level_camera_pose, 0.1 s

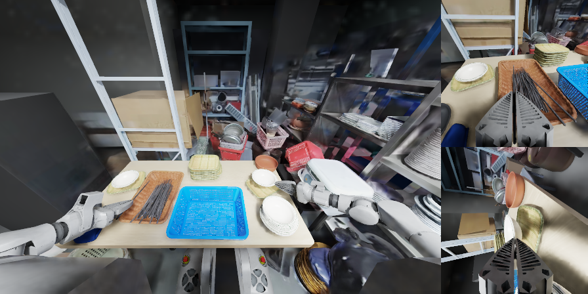R 337 583 491, -62 39 68, 26 92 -30, 2. L -446 561 358, 14 62 77, 98 0 -18, 5. Base. Camera 683, 0 55 84, 100 0 0
R584646373438539568526592470002 L388640339514562577598500482005 B500500500

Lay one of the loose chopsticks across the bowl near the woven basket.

R584647372438539568526592471000 L387640341513562578599500483000
